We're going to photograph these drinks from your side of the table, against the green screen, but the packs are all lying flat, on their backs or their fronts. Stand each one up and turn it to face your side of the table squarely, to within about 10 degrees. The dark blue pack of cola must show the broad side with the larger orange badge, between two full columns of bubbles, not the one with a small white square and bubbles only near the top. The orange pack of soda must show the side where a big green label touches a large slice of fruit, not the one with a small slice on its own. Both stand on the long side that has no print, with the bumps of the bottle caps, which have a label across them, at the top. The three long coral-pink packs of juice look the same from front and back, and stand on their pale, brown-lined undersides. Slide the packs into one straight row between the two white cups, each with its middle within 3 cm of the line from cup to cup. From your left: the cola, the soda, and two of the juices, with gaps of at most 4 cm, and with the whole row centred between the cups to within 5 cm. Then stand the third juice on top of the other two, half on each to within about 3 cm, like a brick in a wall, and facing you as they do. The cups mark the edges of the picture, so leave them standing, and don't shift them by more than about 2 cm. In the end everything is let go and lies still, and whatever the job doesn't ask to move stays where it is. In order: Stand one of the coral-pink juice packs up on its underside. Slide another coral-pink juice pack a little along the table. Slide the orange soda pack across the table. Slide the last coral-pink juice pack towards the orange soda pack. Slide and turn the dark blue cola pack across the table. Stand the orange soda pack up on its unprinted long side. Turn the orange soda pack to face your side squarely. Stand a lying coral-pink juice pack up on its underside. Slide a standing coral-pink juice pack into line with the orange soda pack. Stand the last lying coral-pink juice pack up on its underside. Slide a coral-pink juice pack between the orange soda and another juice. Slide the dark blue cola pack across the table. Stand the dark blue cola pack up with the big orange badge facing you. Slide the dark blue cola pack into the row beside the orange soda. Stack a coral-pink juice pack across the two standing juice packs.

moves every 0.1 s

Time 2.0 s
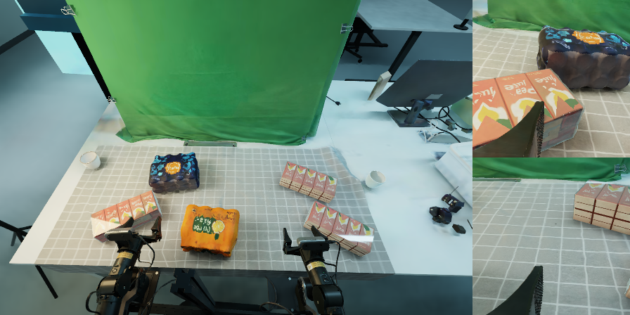C551 R563691322491535593600500510100 L423689329506525597599486498100

R513501501491506496500
R525502502481513493500
R536502502474517492500
R541501501471519492500
R543503499469518494495
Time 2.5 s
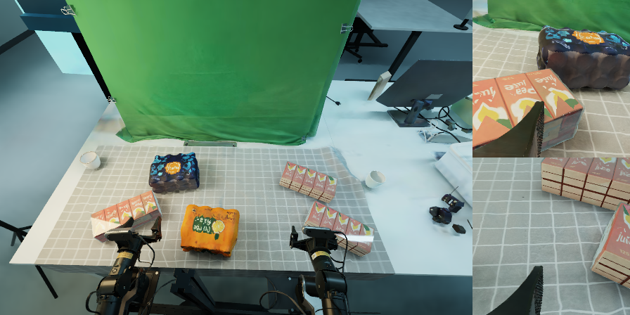C551 R572692322507556582600494495100 L423689329506525597599486498100

R545504497469518497495
R547506494468517500495
R546507492469516504500
R546508489469516508500
R547509486470516510500
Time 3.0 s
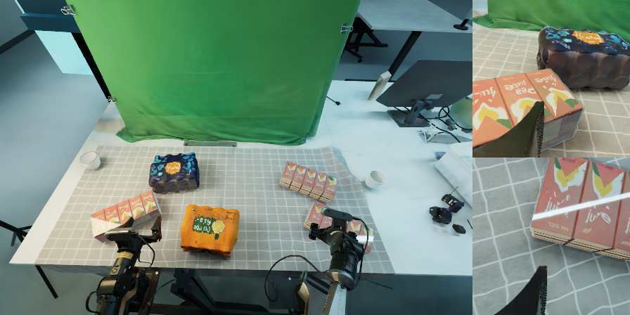C551 R593694319522588542595490471093 L423689329506525597599486498100

R548512480471515513500
R549514475471515515500
R548516469473515519500
R547518465475515521500
R531514474483509515500
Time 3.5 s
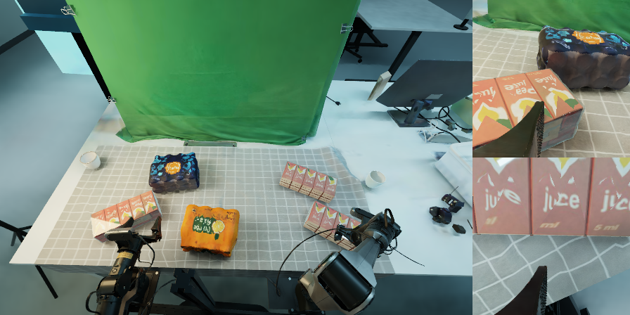C551 R610699310505600506588498453093 L423689329506525597599486498100

R515506484491504508500
R504501492496500503500
R501500495497500502500
R501500496
R502500496
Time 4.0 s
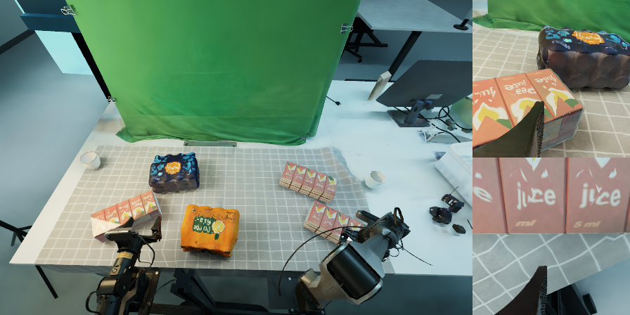C551 R614701307499600500587501450093 L423689329506525597599486498100

R501500497
hold
hold
hold
hold
R499515501501499500500
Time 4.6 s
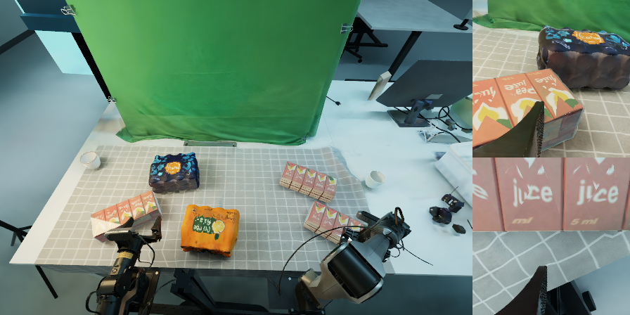C551 R614701306498600498587501450093 L423689329506524597599486498100

R498530502
R498528502
R500530504
R500531505
R502527509
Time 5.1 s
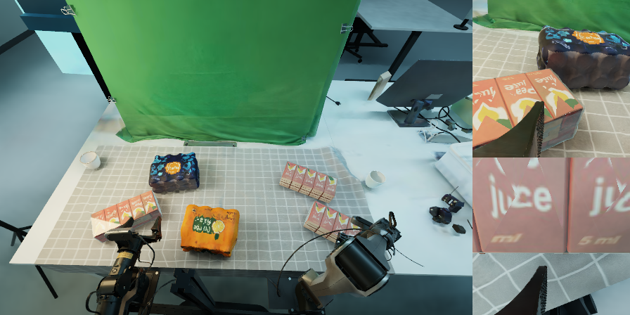C551 R614712306497600497587501450093 L423689329506524597599486498100

R504520514
R510510518501493499500
R515505519501486499500
R519501521502481499500
R520500522502478499500
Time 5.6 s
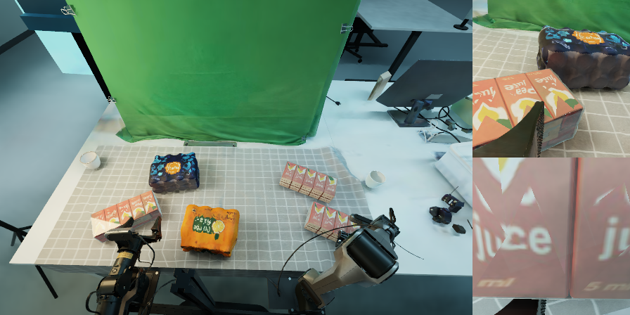C551 R618716310497600497591501459093 L423689329506524597599486498100

R513499517502484499500
R510499516502485499500
R508500515501486499500
R508500516501486499500
R505500513501489500500
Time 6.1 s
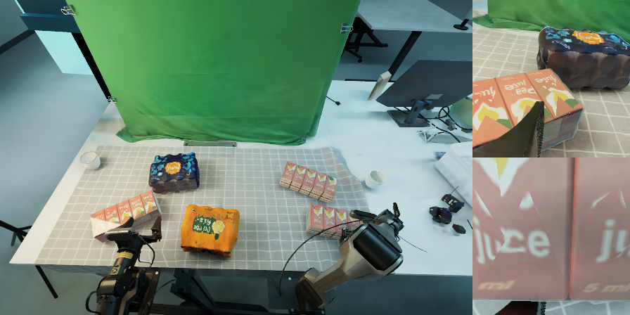C551 R624716315498600497598501478093 L423689329506524597599486498100

R503500512501490500500
R503500512501491500500
R503500512501491500500
R503500513501490500500
R503500513501490500500
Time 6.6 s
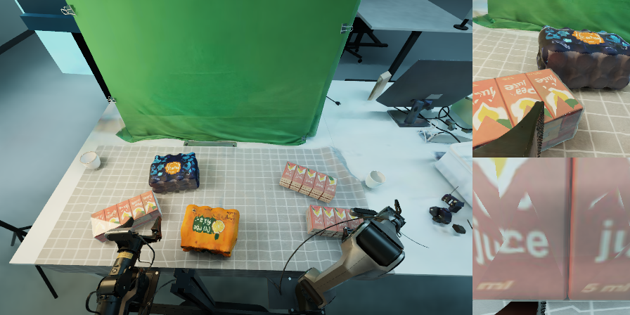C551 R627716318498600497599501489093 L423689329506524597599486498100

R502500511502492500500
R500500508502495500500
R498500507501497500500
R498500506
R498500506
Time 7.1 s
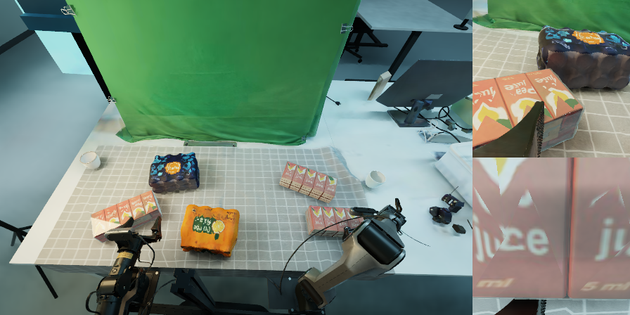C551 R628716319498600497600501495093 L423689329506524597599486498100

R498500506
R498500505
R498500504
R498500503
hold
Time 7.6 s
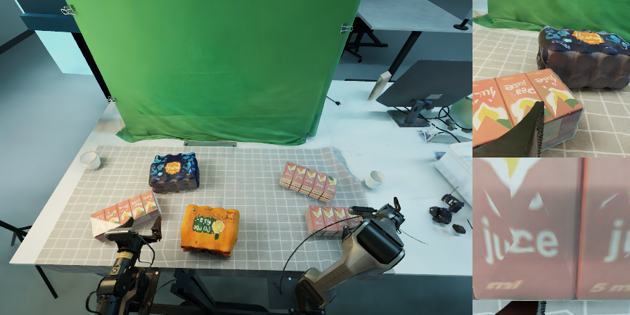C551 R627716320499600497600501496093 L423689329506524597599486498100

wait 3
R500494494
R499487487
R499472487
R500458488501501499500
R500452492501506498500
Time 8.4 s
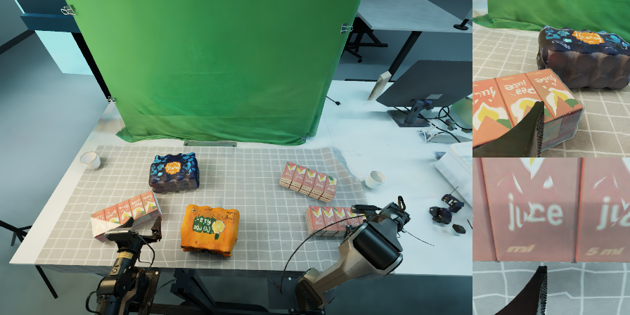C551 R627708319499600499600501499093 L423689329506524597599486498100

R500452495502510497500
R497464502502522496500
R495476508502531496500
R493485514502538497500
R493488515502540497500
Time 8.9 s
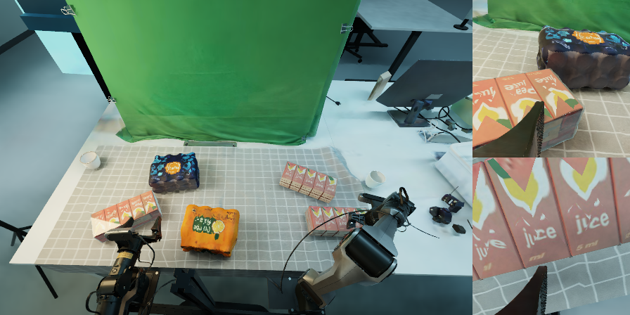C551 R625697324503600502594498467093 L423689329506524597599486498100

R494490514501540498500
R494491514501540498500
R494494514501540498505
R493498514500540499505
R493501513500541499505
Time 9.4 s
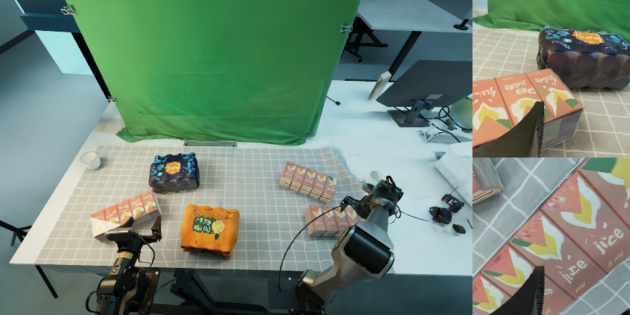C551 R621695332506600503569498427097 L423689329506524597599486498100

R493503513499541499500
R492506513498541499500
R492508513498540499500
R491511513497540499500
R491513512497540499500
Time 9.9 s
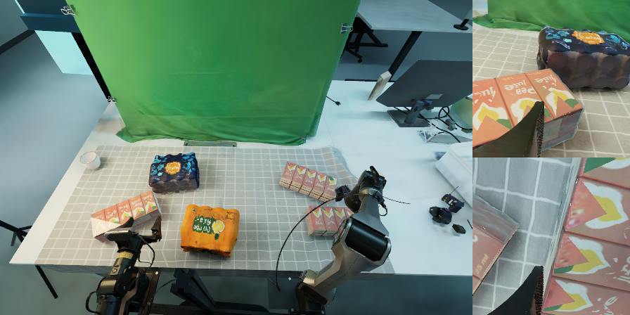C551 R615698341505600499522498403099 L423689329506524597599486498100

R496509506497528499500
R501504499497516498500
R505500495498506498500
R506498493498503498500
R506499493498502498500
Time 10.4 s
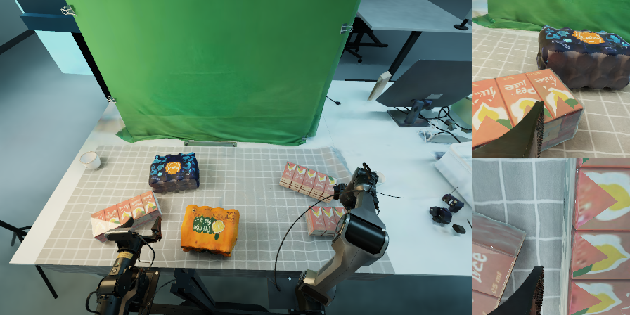C551 R612700345504600496500496400099 L423689329506524597599486498100

R506499493498502498500
R506499494498502498500
R504499495
R503499497
R501499498
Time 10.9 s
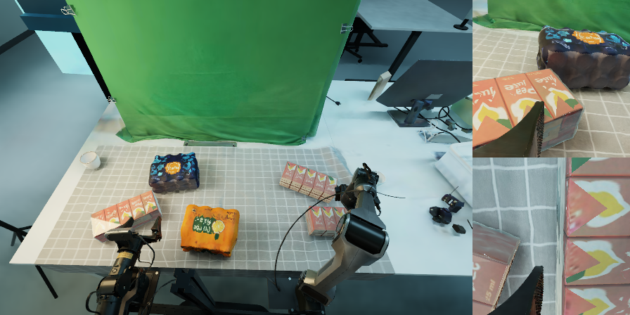C551 R613700343506600494499494400099 L423689329506524597599486498100

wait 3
R500507500497499500500
R500515500495498501500
R500519499492498501500
R499520499491498501500
R498513496493499500500
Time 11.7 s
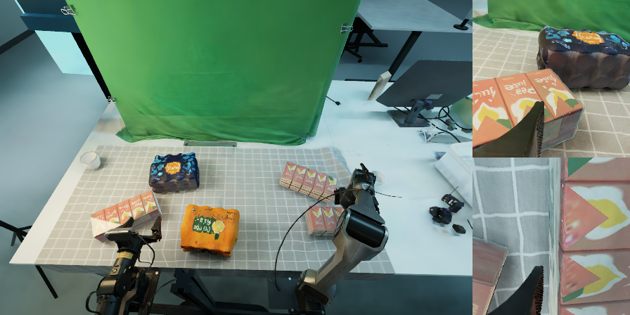C551 R614705342505599487499487401099 L423689329506524597599486498100

R498508492497499500500
R498504489
R497504488
R499502491
R500504496
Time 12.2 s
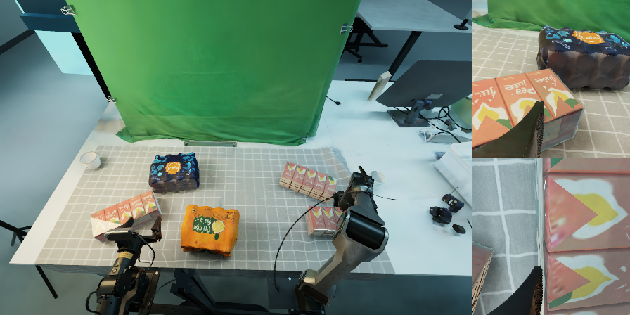C551 R613706339505599485499485401099 L423689329506524597599486498100

R500507497
R500509497
R500511497
R500510497
R499509496
R499509496
R499509496
R500509496
R500509496
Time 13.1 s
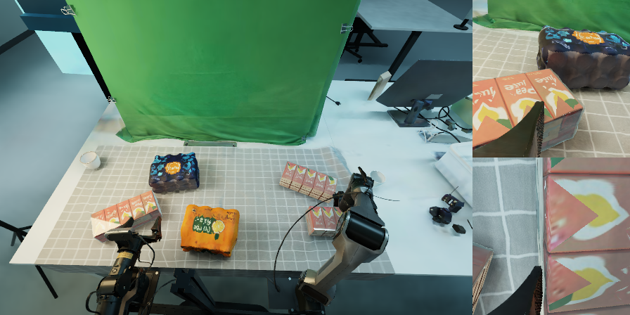C551 R613707339506599486499486401099 L423689329506524597599486498100

R499509497
R499509497
R500508497
R499508497
R499508497
R499509497
R499509497
R499509494498499501495
R499509491498499501495
R499509489498499501495
R499509486
R499508485500500502495
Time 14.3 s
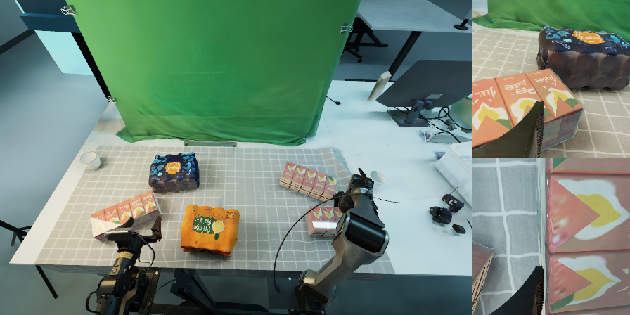C551 R614707338508599489500489401097 L423689329506524597599486498100

R500507485504500502495
R500506485506500502505
R499505486508500502500
R498506485509500503504
R498505485510500503500
